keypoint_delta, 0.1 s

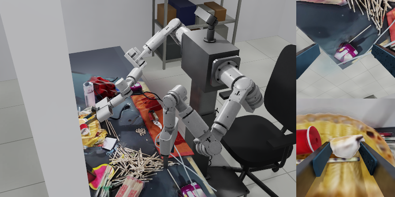R -381 1236 1559, -83 53 -17, -20 -1 98, 48. L 95 1062 1069, 3 100 0, 32 -1 95, 94. Camera 1292, 0 56 83, 100 0 0

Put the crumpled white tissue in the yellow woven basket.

R499499500500499500500499500 L502501501
